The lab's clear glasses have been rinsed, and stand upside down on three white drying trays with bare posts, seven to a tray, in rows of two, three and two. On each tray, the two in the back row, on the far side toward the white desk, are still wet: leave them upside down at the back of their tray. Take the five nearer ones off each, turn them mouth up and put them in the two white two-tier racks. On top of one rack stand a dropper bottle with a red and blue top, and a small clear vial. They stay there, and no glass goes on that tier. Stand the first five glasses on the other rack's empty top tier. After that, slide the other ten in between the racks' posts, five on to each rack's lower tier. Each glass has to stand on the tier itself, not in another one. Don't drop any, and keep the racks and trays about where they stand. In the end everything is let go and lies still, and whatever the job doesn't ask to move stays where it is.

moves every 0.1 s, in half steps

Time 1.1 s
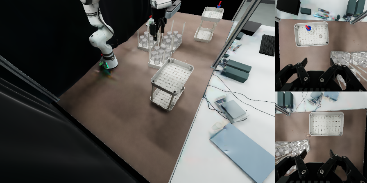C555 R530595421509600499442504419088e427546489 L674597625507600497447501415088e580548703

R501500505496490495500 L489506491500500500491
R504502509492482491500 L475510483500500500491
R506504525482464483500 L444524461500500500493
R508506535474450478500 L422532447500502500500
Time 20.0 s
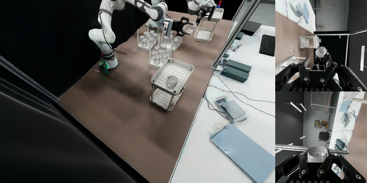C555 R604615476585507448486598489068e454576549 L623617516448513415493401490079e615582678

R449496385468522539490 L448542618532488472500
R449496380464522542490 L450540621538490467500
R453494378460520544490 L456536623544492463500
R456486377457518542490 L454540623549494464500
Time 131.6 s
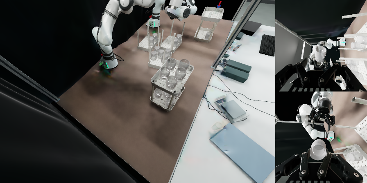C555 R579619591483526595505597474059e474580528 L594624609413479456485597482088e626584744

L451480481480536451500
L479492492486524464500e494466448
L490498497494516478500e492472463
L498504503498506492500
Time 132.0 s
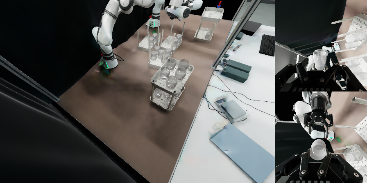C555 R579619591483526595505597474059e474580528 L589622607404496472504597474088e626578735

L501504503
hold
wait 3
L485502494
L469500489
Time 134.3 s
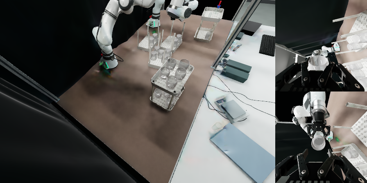C555 R580618582485530594503595470080e473578526 L580624606406495467503597477068e622575735

R471512391459516506500 L599530537509458524490
R456530384444522509500 L607532527512444530490e471504582
R444540389432528509500 L609542524514440536490e469504577
R445538392432528509500 L608542526514444536490
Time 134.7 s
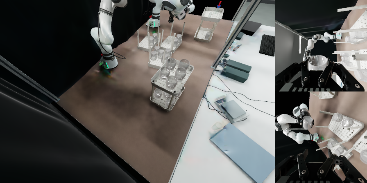C555 R573622558496565576490576435080e460566528 L603632612428481433487598485068e618577751

R448542386432528509500 L610546525514446540490
R447542384434528510500e430482552 L610548529513446545490
R448546382432526509500e443502566 L610552538510448547490
R449550385432526509500 L610554541507450548490
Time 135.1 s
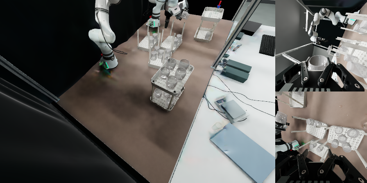C555 R563630533502593537471536411080e447562538 L627643619468471410460590485068e614583763

R455572395441524510500 L609556543504452549490e494536538
R460586402449522508500 L607562544503452550490e497536533
R470606425465516505500 L605564550499452550490
R477612447473510503500 L604564552495452548490
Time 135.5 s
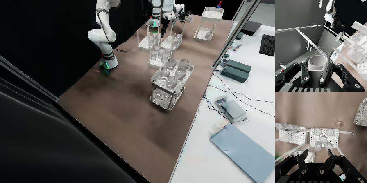C555 R556649516500600505458505409080e444571551 L651656629514469406437570467068e613591771

R487610474486506501500 L601568557492450546490
R495604485493502500500 L598568557492448546490
R499574497 L591566555491448548490e499552525
R500546493 L585566552491450548490e500546516
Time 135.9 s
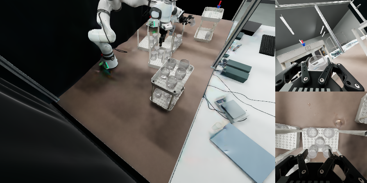C555 R554667513499600500456500410080e446577556 L671671642557476422434543438068e612604779

R502514497 L577558547492454549490
R498504499 L568552542493456552490
L554538531489464554490
L540526523487472555490
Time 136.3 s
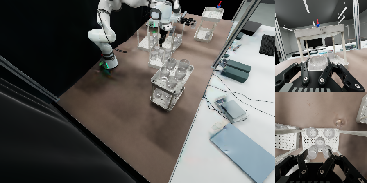C555 R555668513499600500457500410080e446577556 L684682651583499444444512418068e611610781

L523512511488482540490
L515504506492490525490
L503500499497496510490
hold
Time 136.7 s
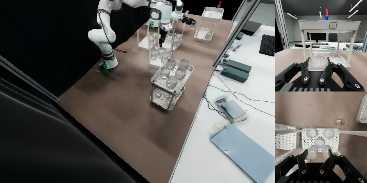C555 R554668513500600500456500410080e446577556 L687684652586511450449500414068e610609781

L499494497
L499496497
L499496497
hold
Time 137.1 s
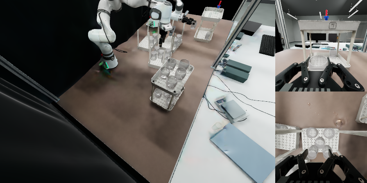C555 R554668513500600500456500410080e446577556 L687683652586511450449500414068e610610781

hold
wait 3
R500514500 L513498494
R501530498 L527498486
R501564498 L554500467
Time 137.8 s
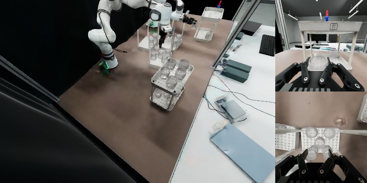C555 R554672513499600500456500410080e447578557 L691682651586510450450500414068e612611780

R502586497 L573504450
R504580498 L584502443
R505560499 L584502447e552528451
R505536503 L578508453e543534458
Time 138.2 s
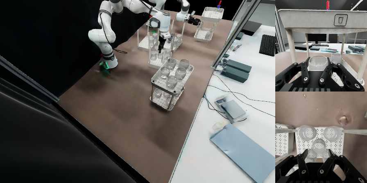C555 R554687513499600500456500410080e450583558 L707682641586510450450500414068e623614770

R503532499 L576516456
R501520498500500500460 L573524454
R503506499500500500460 L570524451
R502498501501500498460 L571526453
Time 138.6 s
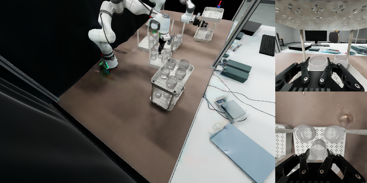C555 R554690513500600500456500410063e451584559 L721686632586510450450500414068e630621760

R502500501500500500460 L571528458
R500488500500500500460 L567526460
R500474500500500500460 L563526460
R500434500500500500460 L539526472
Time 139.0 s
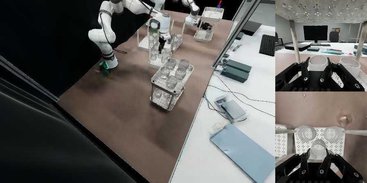C555 R554686512500600500456500410060e450583558 L734692625586511450450500414068e636625750

R499404502 L521526484
R499374502 L504514498e506492485
R497366501 Le503482490
R500364504502500501490 L502494497498502499514
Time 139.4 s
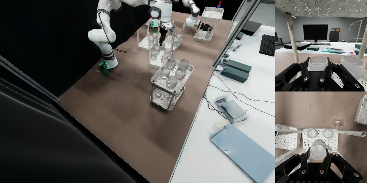C555 R555662513501600500456501410060e445575555 L735694624586511450449500414068e637626747

R499364509 L500498493498500499513
R508370526512496500490 L488500505500500500513
R514372540521492500490e496448444 L474496513500500500507
R525392568536486498490e507444425 L443488534
